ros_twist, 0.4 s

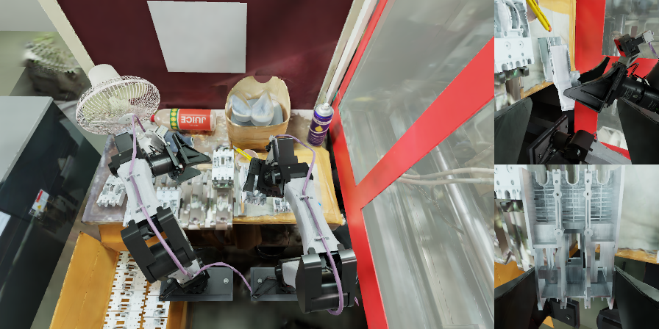R 259 -37 142, 35 40 -85, -3 -90 -43, 73. L 302 130 229, 52 -77 -36, 2 -41 91, 87. Camera -81 9 921, 49 -2 -87, 0 -100 2

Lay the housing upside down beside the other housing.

right_twist: {linear: {x: -0.011, y: -0.021, z: -0.049}, angular: {x: -0.67, y: 0.06, z: 0.05}}
right_gripper: {position: 0.032}
left_twist: {linear: {x: 0.000, y: 0.000, z: -0.001}, angular: {x: 0.01, y: -0.01, z: 0.00}}
left_gripper: {position: 0.087}
